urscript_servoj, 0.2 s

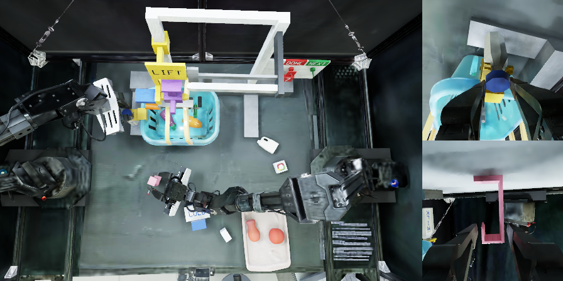R joints 10 40 9 -134 44 154, -16 151 69, 33 91 -24, -94 34 4, 36. L joints 41 -14 36 -5 55 -153, 190 225 147, 6 -21 -97, 96 28 0, 28. Camera 1 -1 899, 14 -3 -99, 0 -100 3
servoj([0.1771, 0.7056, 0.1484, -2.3406, 0.7647, 2.6793]) # right
rq_move(102) # right
servoj([0.7198, -0.2392, 0.6324, -0.0945, 0.9629, -2.6641]) # left
rq_move(138) # left

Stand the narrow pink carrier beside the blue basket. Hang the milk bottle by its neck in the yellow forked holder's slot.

rq_move(98) # right
servoj([0.7055, -0.2239, 0.6155, -0.0965, 0.9591, -2.6819]) # left
rq_move(255) # left
